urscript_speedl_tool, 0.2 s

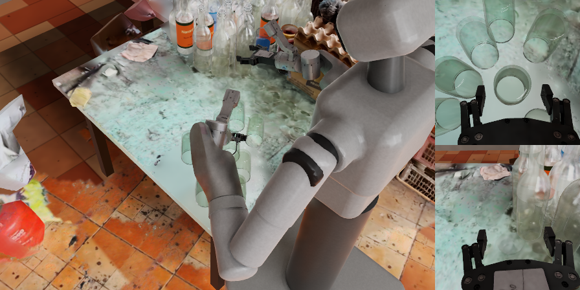R 117 980 1247, -76 28 59, 62 2 79, 70. L 55 1041 923, 20 70 68, 96 0 -29, 69. Camera 1176, 1 76 64, 100 -2 0

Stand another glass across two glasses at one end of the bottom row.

speedl(in_tool([0.000, 0.000, 0.000, 0.00, 0.00, 0.00]), a=5) # right
rq_move(0) # right
speedl(in_tool([-0.023, 0.001, 0.066, 0.00, 0.00, 0.00]), a=5) # left
rq_move(1) # left
